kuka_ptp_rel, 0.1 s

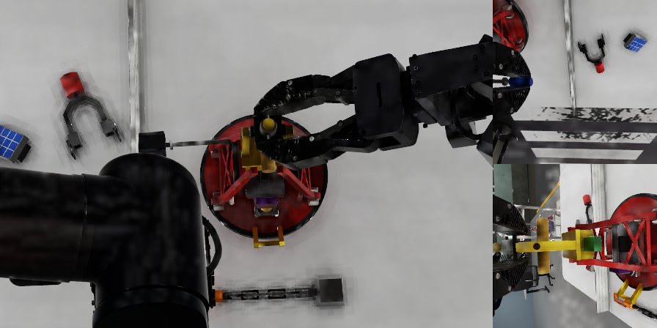R joints -75 -50 99 -91 122 2 -40, 451 -34 261, 1 88 -47, -100 3 3, 30. L joints -97 23 -114 -118 -77 -70 -67, 442 92 248, 71 4 -70, 71 -4 71, 11. Camera 203 11 1071, 25 -2 -97, -8 -100 0

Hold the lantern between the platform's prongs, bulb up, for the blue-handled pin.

R: PTP_REL {A1 0.31, A2 0.20, A3 0.08, A4 0.32, A5 0.18, A6 0.35, A7 0.07}
R: GRIP(0.0)
L: PTP_REL {A1 -0.52, A2 -0.24, A3 -0.56, A4 -0.03, A5 0.12, A6 0.54, A7 0.17}
L: GRIP(0.0)
